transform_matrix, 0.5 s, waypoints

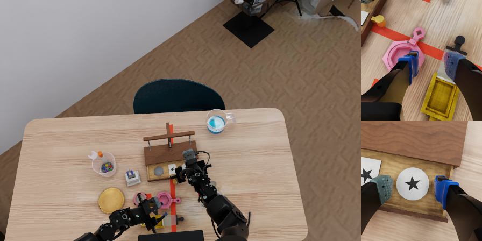R 381 -64 27, 56 15 -81, 25 -97 0, 53. L 204 43 73, 31 -72 -62, -92 -39 0, 33. Camera -29 -26 1299, 44 -2 -90, -6 -100 -1
right matrix: 0.788 0.253 0.562 0.381 0.205 -0.967 0.149 -0.064 0.581 -0.002 -0.814 0.027; gripper: 0.053
left matrix: 0.237 -0.922 0.307 0.204 -0.571 -0.388 -0.724 0.043 0.786 -0.004 -0.618 0.073; gripper: 0.033

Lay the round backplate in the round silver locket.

right matrix: 0.782 0.257 0.568 0.381 0.210 -0.966 0.148 -0.064 0.587 0.003 -0.809 0.019; gripper: 0.047
left gripper: 0.034
